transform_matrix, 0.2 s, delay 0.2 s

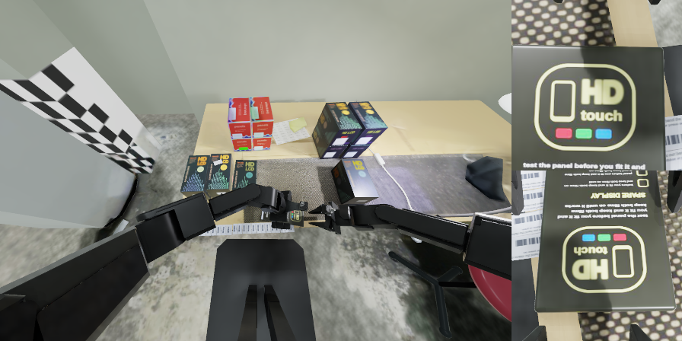R 337 -194 40, 12 73 -68, 99 -16 0, 39. L 356 -104 30, -9 -54 -84, -99 16 0, 95. Base. Camera 217 26 627, 50 1 -87, 1 -100 0
right matrix: 0.113 0.987 0.118 0.337 0.668 -0.164 0.726 -0.194 0.735 -0.004 -0.678 0.040; gripper: 0.039
left matrix: -0.135 -0.987 -0.086 0.356 -0.827 0.160 -0.539 -0.104 0.545 -0.002 -0.838 0.030; gripper: 0.095
base: 0.000 0.000 0.000

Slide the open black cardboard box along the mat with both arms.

right matrix: 0.115 0.986 0.119 0.336 0.668 -0.166 0.725 -0.200 0.735 -0.004 -0.678 0.051; gripper: 0.034
left matrix: -0.134 -0.986 -0.104 0.354 -0.823 0.169 -0.542 -0.099 0.552 0.013 -0.834 0.086; gripper: 0.067
